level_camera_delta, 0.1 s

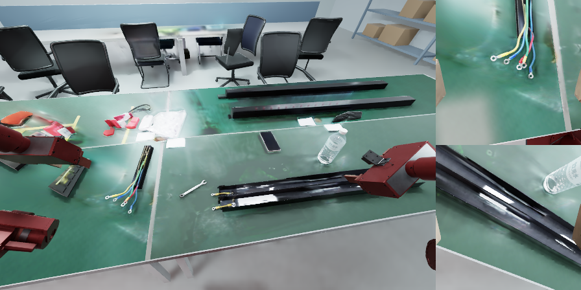R 419 413 312, 0 81 59, 77 -37 52, 74. L -409 400 318, 1 92 40, 100 -1 -2, 74. Base. Camera 716, 1 71 70, 100 -1 0

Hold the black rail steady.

R500500500 L500500500 B509496494
